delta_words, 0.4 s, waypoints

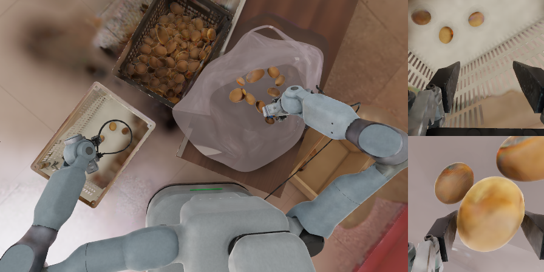R 516 1177 108, 17 98 -5, -27 9 96, 63. L -317 1216 -27, -14 98 13, -92 -8 -38, 56. Camera 1468, 15 99 -1, 99 -15 0

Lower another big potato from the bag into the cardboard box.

R left 1 up 54 away 1 tipaway 0 close 41 L right 30 up 67 away 15 tipaway 1 open 1
